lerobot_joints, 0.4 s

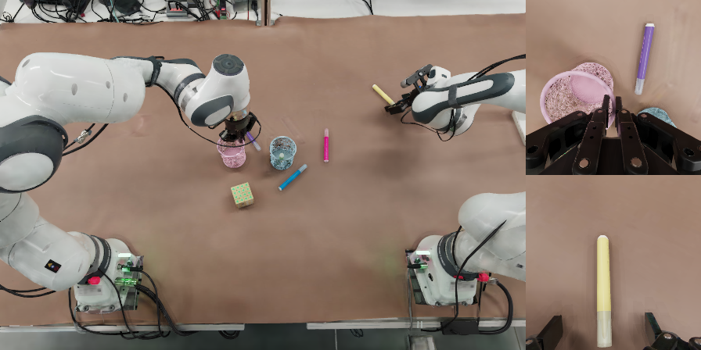R joints -44 36 41 -140 3 190 -52, 571 -477 15, 40 30 -86, 60 -80 -1, 84. L joints -30 17 -19 -122 8 138 -92, 376 99 117, -3 -2 -100, 63 -78 0, 7. Camera -95 25 1038, 35 0 -94, -1 -100 -1
{"right_j1.pos": -44.3, "right_j2.pos": 36.2, "right_j3.pos": 41.4, "right_j4.pos": -140.2, "right_j5.pos": 2.7, "right_j6.pos": 190.1, "right_j7.pos": -51.5, "right_grip.pos": 99, "left_j1.pos": -30.3, "left_j2.pos": 16.7, "left_j3.pos": -19.1, "left_j4.pos": -121.9, "left_j5.pos": 7.8, "left_j6.pos": 137.7, "left_j7.pos": -91.9, "left_grip.pos": 8}

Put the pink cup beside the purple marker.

{"right_j1.pos": -44.4, "right_j2.pos": 36.2, "right_j3.pos": 41.4, "right_j4.pos": -140.4, "right_j5.pos": 2.6, "right_j6.pos": 190.2, "right_j7.pos": -51.5, "right_grip.pos": 100, "left_j1.pos": -33.5, "left_j2.pos": 18.4, "left_j3.pos": -18.3, "left_j4.pos": -118.5, "left_j5.pos": 11.1, "left_j6.pos": 135.1, "left_j7.pos": -97.9, "left_grip.pos": 0}
